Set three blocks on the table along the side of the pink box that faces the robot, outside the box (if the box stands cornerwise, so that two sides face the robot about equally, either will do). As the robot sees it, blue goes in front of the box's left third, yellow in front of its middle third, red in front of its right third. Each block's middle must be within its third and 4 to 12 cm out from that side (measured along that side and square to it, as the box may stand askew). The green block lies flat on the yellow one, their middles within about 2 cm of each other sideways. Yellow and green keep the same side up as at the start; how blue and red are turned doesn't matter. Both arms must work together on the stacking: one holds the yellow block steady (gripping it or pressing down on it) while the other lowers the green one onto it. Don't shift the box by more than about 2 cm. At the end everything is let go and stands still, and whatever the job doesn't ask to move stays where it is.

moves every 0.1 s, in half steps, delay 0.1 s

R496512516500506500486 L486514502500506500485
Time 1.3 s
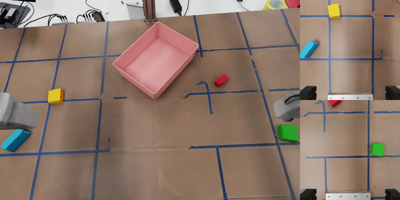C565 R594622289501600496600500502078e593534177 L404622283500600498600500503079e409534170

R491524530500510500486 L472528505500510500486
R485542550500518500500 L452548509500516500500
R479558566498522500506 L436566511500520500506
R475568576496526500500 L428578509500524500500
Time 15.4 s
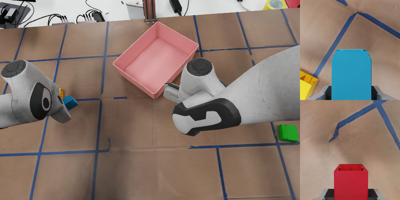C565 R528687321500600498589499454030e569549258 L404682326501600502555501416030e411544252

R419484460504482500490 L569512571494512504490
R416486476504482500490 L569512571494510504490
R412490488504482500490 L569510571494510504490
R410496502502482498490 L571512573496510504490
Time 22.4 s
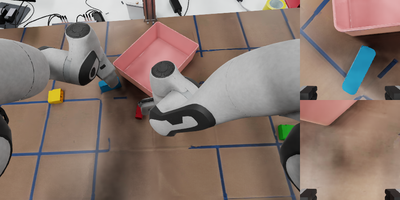C565 R512690320507599492598495518077e563556263 L441675357494599509573511433078e428555260

R607462464498464498500 L468478489520448504500
R607462464498464498500 L466482491520448504500
R607462462498466498500 L464486491520448504500
R607464464498466498500 L464490491520448504500
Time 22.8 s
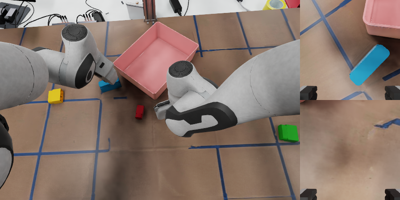C565 R526689317510599490594494533077e570552261 L436673355488598513588517456078e431552256

R607464464498466498500 L464492491520448504500
R605466464498464496500 L464494491520448504500
R605466464498464496500 L464496493522448504500
R605466464500466496500 L464500495522450504500
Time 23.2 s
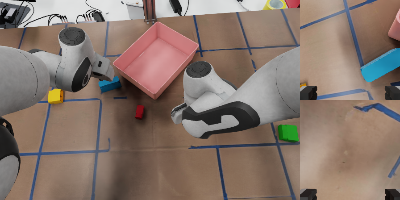C565 R541688315513598488588494546077e575548259 L430672354482597515596521483078e434552254

R607468466500466496500 L464504497522450506500
R609468466500466496500 L464508499522450506500
R609468466498466496500 L466512501522448506500
R609468466498466496500 L466514503522448506500
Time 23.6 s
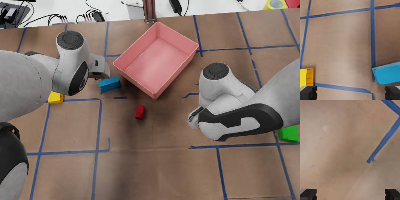C565 R555688313517598488581494559077e580545257 L424672351475596516597523510078e438552252

R607468466498466496500 L466514505522448506500
R607470466498466496500 L466516507524448506500
R605470464498464498500 L466516507524448506500
R605472464498464498500 L466516507522448506500
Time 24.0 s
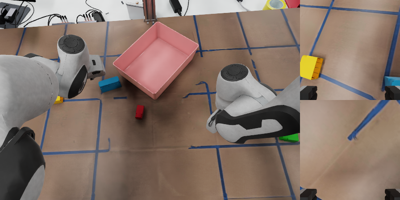C565 R570687311520597487571494570077e585543255 L419674350468594515590524537078e442554252

R603472464498466496500 L468514507522448506500
R603472464498466496500 L468512507522448506500
R601472464498466496500 L468512507520448506500
R599472464498466498500 L468510505520448506500
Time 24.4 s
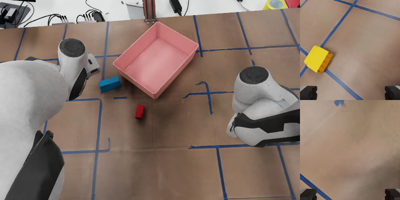C565 R585686309524596488559495580077e590541253 L413676349462592513576522561078e446558253

R599472464498466498500 L468510507520448506500
R597472464498466498500 L468508509520446508500
R597474464498466498500 L470508511520446508500
R595474462498466498500 L472508515520448508500
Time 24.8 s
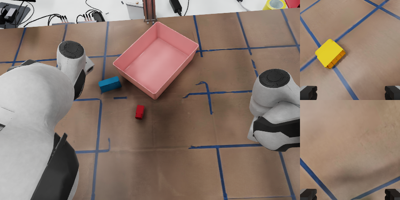C565 R600686307527596489547497588077e594540251 L407678346458590508556519581078e450561253

R593474462496466498500 L472510517520448508500
R591476464496466498500 L472510517520448508500
R589478464496466498500 L472510517520448508500
R585484466498468498500 L474512518520448510500
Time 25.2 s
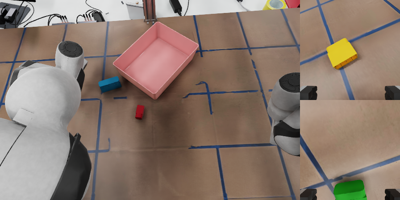C565 R615685304531595491533499594077e599539250 L402681345455589501531515594078e453565255

R575488467498470498500 L476510518520452508500
R551490471498478500500 L486506520516464508500
R536500475498482500500 L486508522516466508500
R524508476500484502500 L486508522516464506500
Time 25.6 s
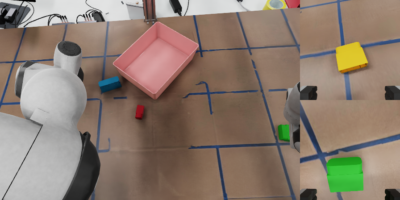C565 R627684302534594493522500598077e603539249 L398683344452588495508510599078e455570256

R518512480500486502500 L488506522516468506500
R512514482500492502500 L486508522514474506500
R506514486500494502500 L486510522514478506500
R502512492 L486510522512480504500
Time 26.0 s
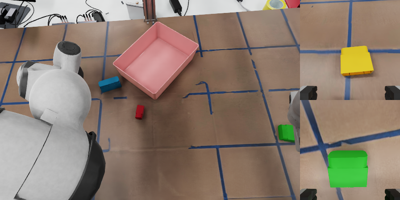C565 R630686300535594493517501599077e604540250 L395685343452587491492505600078e456573258

R502510494 L488508524510484504500
R500506496 L490508524510490502500
R500502496 L492508526508496502500
R498498496 L492510524508498502500
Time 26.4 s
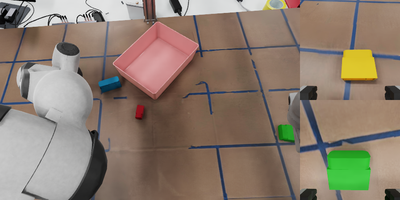C565 R631688300535594493516502599077e604541252 L393686343451587489485504599078e456575259

R498496494 L496510524508500502500
R496496494 L500508526508500500500
R496496494 L504504526508500500500
R496496492 L505502528508500500500
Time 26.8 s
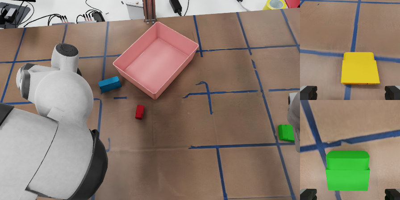C565 R631688300535594493515501599077e605541252 L391687342451586488483504599078e456576260

R498496492 L508502526508500500500
R496496492 L508502526508500500500
R494496494 L504502522506502500500
R494496496 L500502516
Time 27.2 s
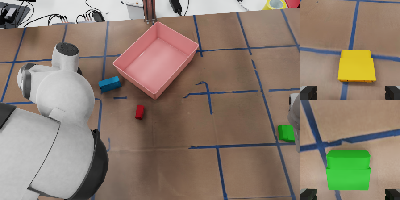C565 R631688299534594494515500599077e605541252 L392688344451587490483502598078e456577260

R494494498 L496500510
R496494500 L494498506
R498494500 L496496502
R500494500 L498494500
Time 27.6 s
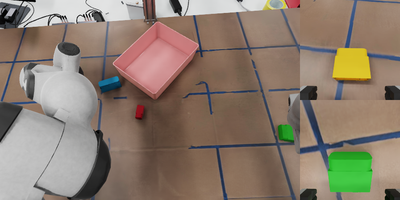C565 R631689299534594494515501599077e605541252 L392688346451587491483500599078e457579260

R502496498 L500496498
L500496498
L502498496
L502498496
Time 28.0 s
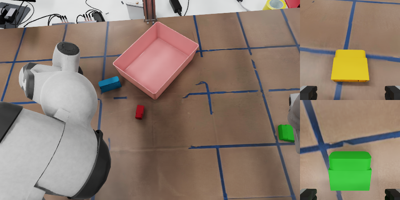C565 R631688299534594495515500599077e605541251 L392688346451587492484500599078e457579260

L502498496
L502498496
L502498496
L502498496
L502498496
L502498496
L502498496
L502498496
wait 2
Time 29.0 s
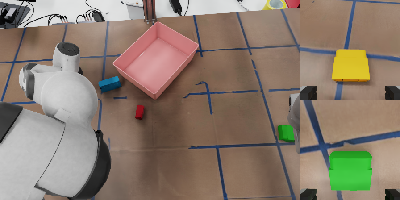C565 R631688299534594495515500599077e605541251 L392688346451587492484501599078e457579260

hold
hold
hold
hold
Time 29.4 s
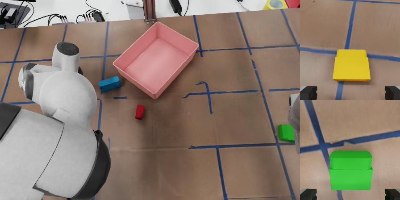C565 R631688299534594494515500599077e605541251 L392688345451587492484500599078e457578260

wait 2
R500518506 L488520506
R502532510 L478534508500502502500
R502534512 L476538510
R502542512 L472546507
